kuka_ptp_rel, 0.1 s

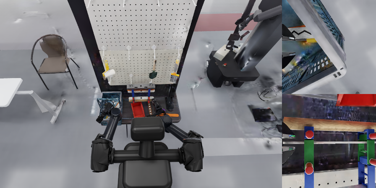R joints -24 -24 57 -71 49 17 -24, 580 -90 165, 93 36 0, 0 0 100, 16. L joints -20 13 -19 -82 106 -72 72, 476 346 106, 25 25 -94, 49 80 34, 21. Camera -156 18 1342, 57 1 -82, 0 -100 -1

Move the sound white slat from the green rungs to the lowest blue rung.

R: PTP_REL {A1 -0.71, A2 0.66, A3 0.06, A4 1.35, A5 -0.15, A6 -0.49, A7 -0.17}
R: GRIP(15.3)
L: PTP_REL {A1 0.76, A2 1.24, A3 -0.96, A4 -3.22, A5 -1.66, A6 -0.51, A7 1.88}
L: GRIP(21.9)
